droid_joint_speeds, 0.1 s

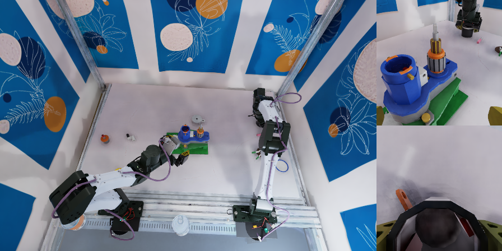R joints -5 139 120 -56 27 62, 519 -428 41, 18 -46 -87, -94 -34 -1, 60. L joints -45 66 21 32 -1 0, 257 51 169, 69 -68 -25, -71 -71 0, 88. Camera -165 18 991, 55 0 -84, 4 -100 3

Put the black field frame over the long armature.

[0.03, 0.01, 0.36, -0.56, 0.02, 0.00, 0.49, 0.00, 0.00, 0.00, 0.00, 0.00, 0.00, 0.05]
